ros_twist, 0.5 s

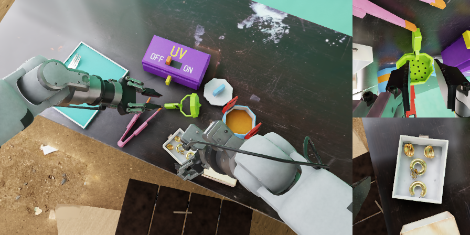R 531 50 69, 16 41 -90, 93 -36 0, 100. L 632 157 60, 30 -70 -64, 94 32 9, 24. Camera 368 34 863, 28 8 -96, 28 -96 0

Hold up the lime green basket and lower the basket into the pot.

right_twist: {linear: {x: 0.000, y: 0.000, z: 0.000}, angular: {x: 0.00, y: 0.00, z: 0.00}}
right_gripper: {position: 0.100}
left_twist: {linear: {x: 0.001, y: 0.001, z: -0.025}, angular: {x: -0.01, y: 0.18, z: -0.20}}
left_gripper: {position: 0.024}
